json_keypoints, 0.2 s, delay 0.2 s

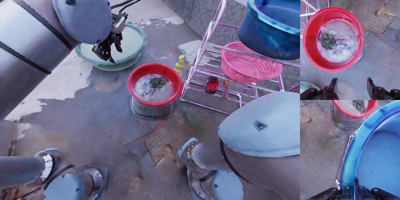R 410 -552 700, 24 2 -97, 97 -8 23, 6. L 485 126 588, 17 -8 -98, -87 46 -19, 57. Camera 76 -8 907, 51 -2 -86, -2 -100 1
{"right": {"points": [382.0, -553.9, 817.0, 397.7, -550.9, 697.4, 423.2, -552.9, 703.5]}, "left": {"points": [464.4, 135.7, 705.8, 451.7, 143.5, 580.6, 518.7, 108.3, 595.4]}}

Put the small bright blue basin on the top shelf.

{"right": {"points": [440.1, -577.1, 798.3, 457.9, -580.0, 679.2, 477.2, -582.5, 683.9]}, "left": {"points": [464.2, 135.5, 705.8, 451.5, 143.3, 580.6, 518.5, 108.1, 595.4]}}
